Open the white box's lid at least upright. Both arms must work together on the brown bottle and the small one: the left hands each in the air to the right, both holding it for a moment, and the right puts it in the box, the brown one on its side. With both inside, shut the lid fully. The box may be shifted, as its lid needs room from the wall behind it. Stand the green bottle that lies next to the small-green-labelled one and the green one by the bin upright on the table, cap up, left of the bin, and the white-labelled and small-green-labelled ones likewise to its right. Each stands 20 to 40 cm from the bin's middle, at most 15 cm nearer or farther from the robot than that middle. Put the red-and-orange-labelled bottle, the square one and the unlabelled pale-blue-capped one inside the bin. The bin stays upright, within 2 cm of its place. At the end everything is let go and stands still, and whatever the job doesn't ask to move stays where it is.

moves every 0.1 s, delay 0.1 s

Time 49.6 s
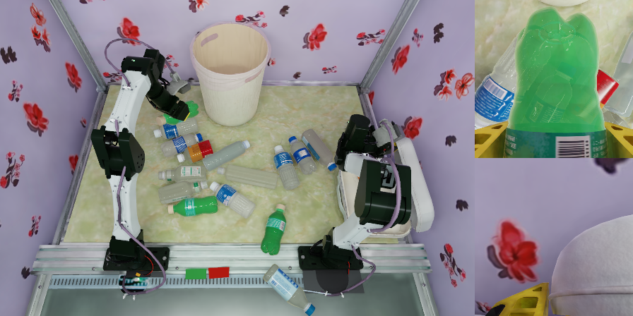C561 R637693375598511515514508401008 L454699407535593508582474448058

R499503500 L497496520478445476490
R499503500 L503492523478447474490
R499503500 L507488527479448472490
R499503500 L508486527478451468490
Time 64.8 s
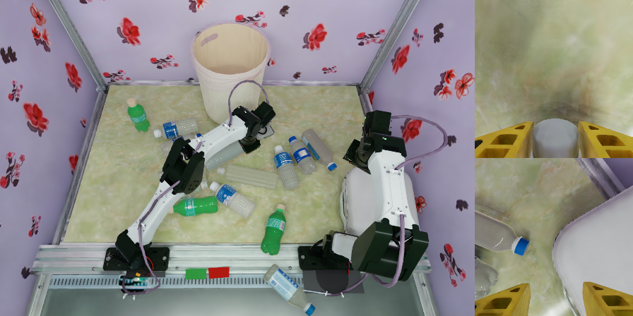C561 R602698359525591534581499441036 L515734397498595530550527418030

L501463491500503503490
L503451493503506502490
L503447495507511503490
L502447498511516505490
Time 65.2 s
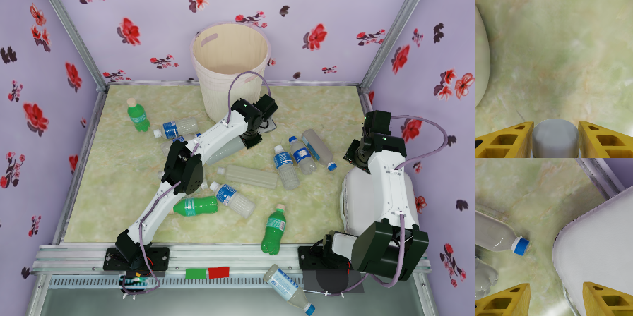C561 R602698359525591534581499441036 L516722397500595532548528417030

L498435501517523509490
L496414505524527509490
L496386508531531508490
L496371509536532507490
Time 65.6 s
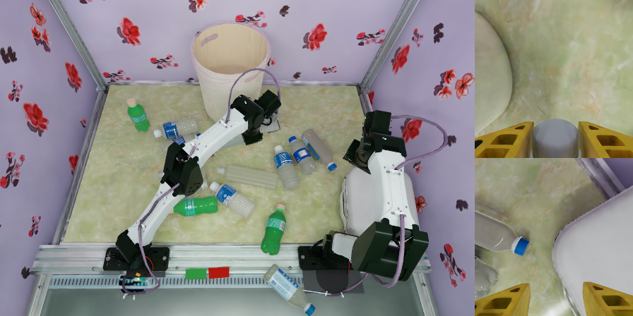C561 R602698359525591534581499441036 L517711396501592540526538411030

L498370512540531506490
L499376512541529506490
L503381517543527501490
L508381522544525496490
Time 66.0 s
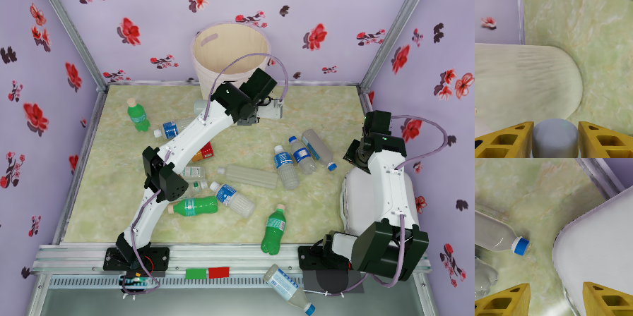C561 R602698359525591534581499441036 L517678399516575564497565424030

L515381534545525484490
L521378543546526473490
L514396556537521460490
L508411561529517452490
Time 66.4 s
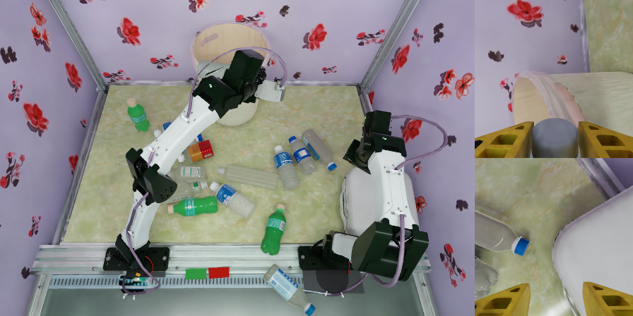C561 R602698359525591534581499441036 L521656407537552577489585449030

L502437558515508446490
L500465556501503444490
L495482546491498445490
L488482538487493445490
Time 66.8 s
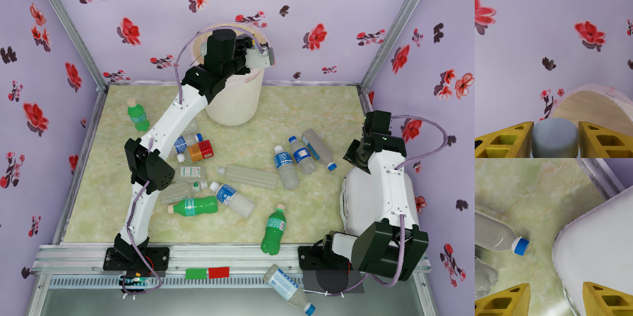C561 R602698359525591534581499441036 L519646430556520580528586458030

L480476529486489448490
L475473525486486450490
L472476522487483453490
L470483522486480456490
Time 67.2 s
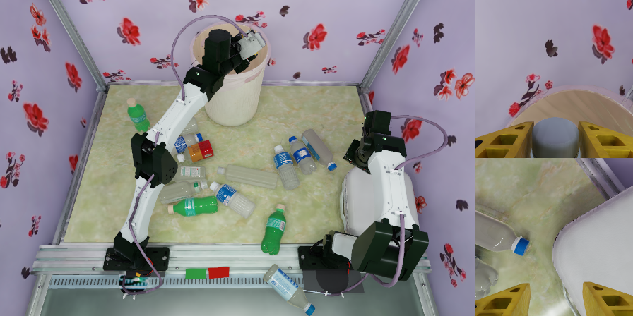C561 R602698359525591534581499441036 L515651440553517583563557448030

L467491522487478459490
L466498522487477462490
L465503520488476467490
L465509519489476471490
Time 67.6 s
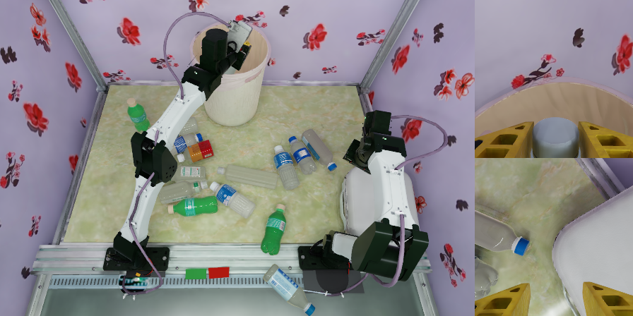C561 R602698359525591534581499441036 L508653445542518589586524455030

L472510515492480478490
L478507512495485485490
L484501508499489490490
L487497506501492493490
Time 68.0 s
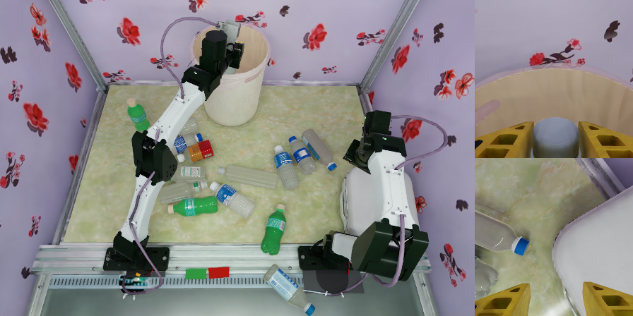C561 R602698359525591534581499441036 L503658449531522593594505467030

L489493505502494494490
L490493505503495495490
L491492505503495495490
L491492505503495496490
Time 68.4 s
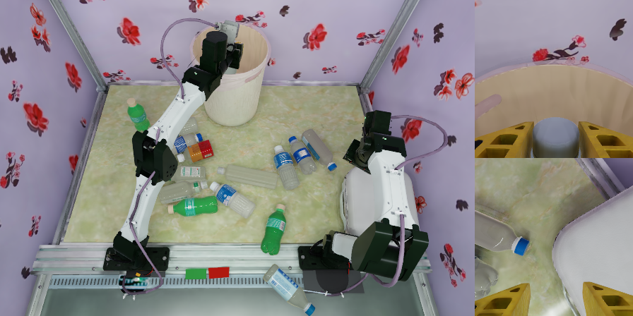C561 R602698359525591534581499441036 L502658449529523593595503470030

L492492504503496496490
L495492503503497497490
L498493502503499498490
L500493500
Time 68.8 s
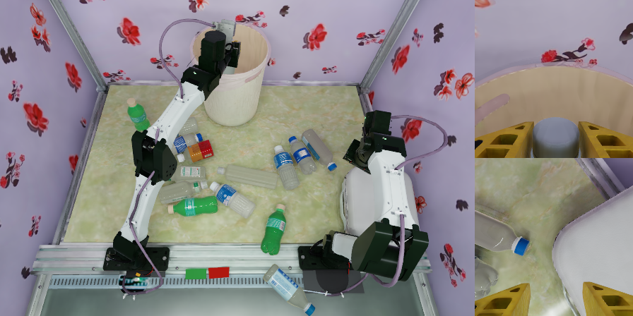C561 R602698359525591534581499441036 L500658450526522594596501473030

L501495500
L501497499
L501498499
hold
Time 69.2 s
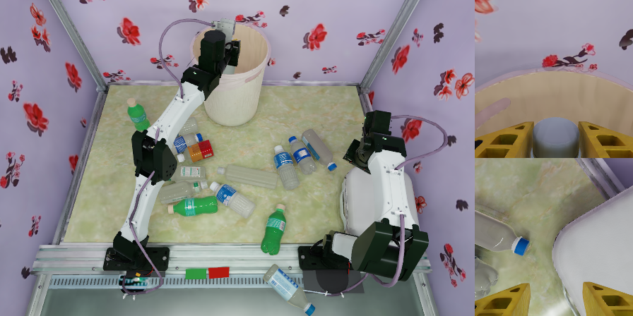C561 R602698359525591534581499441036 L500657450526520595596500474030

hold
hold
L501499499500500500537
L501499499500500500537
L500499499500500500531
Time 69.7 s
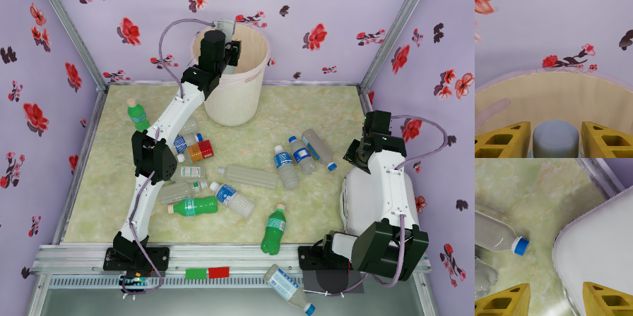C561 R602698359525591534581499441036 L500657450526519595596500474035

hold
hold
hold
hold
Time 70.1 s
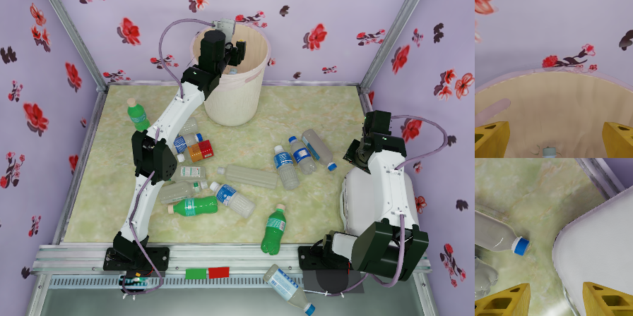C561 R602698359525591534581499441036 L500657450526519595596500474066

hold
hold
hold
L500498499
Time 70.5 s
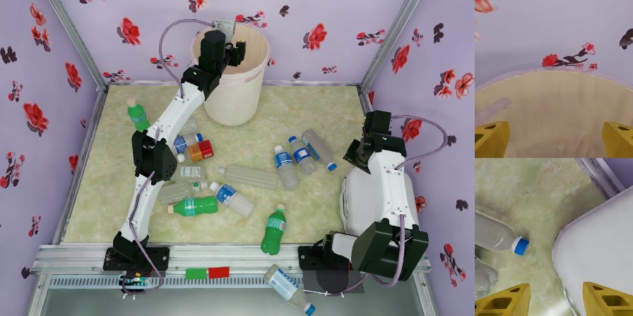C561 R602698359525591534581499441036 L500657450526520595596500474066

L499491490
L498484480499501500500
L494477466495502501500
L488462454494502500500
